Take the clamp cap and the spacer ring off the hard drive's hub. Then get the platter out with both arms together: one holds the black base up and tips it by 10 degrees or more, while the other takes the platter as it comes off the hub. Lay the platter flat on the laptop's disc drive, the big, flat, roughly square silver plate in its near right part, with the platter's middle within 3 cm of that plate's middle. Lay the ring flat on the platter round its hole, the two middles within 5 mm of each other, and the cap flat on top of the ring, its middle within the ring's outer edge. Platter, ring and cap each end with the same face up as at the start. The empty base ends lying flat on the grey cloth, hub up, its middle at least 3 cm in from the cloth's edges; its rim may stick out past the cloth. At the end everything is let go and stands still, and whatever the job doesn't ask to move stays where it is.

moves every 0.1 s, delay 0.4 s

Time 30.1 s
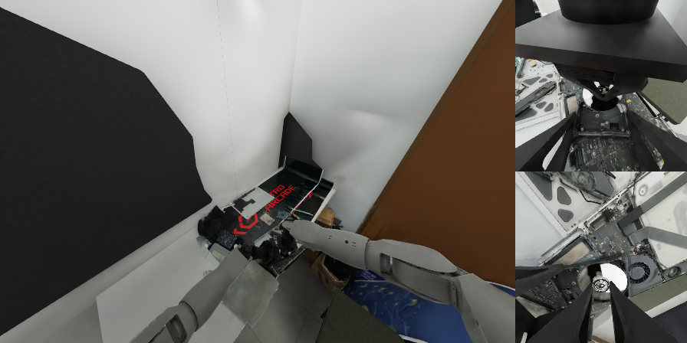C534 R540712359500600500600500503023e608612288 L531711357585547523526501403070e435646256 E500533

R498501499
R499501498
R499501499
R499498499
R499496499
R500493499
R500489500
R498486500
R501485502
R505489504
R506493504
R504496503
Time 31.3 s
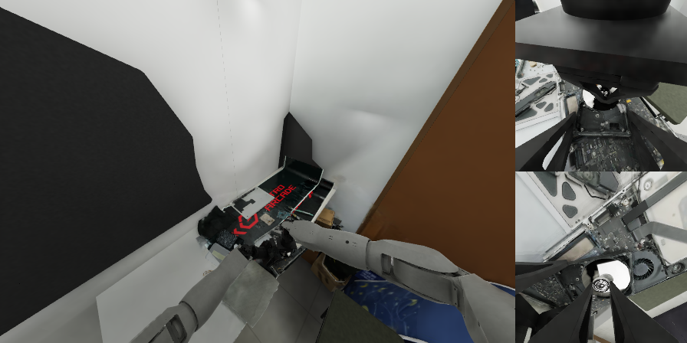C534 R538711357499600500600501502023e609612288 L531711357585547523526501403070e435646256 E500533

R503496503
R502496503
R502496503
R502497502
